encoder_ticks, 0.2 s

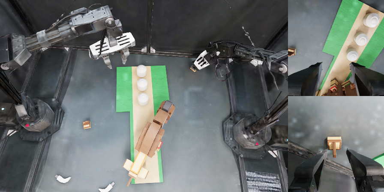R joints -59 8 28 7 38 160, 342 -251 40, 18 19 -97, -71 70 1, 39. L joints 26 7 -14 1 96 -96, 169 113 252, 0 0 -100, 51 -86 0, 46. Camera -260 -17 867, 44 2 -90, 8 -100 1
1378,2142,2364,2130,2485,3867,39,2342,2133,1885,2055,3144,956,46

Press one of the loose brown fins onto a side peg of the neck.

1369,2144,2367,2124,2481,3863,38,2342,2133,1885,2055,3144,956,46
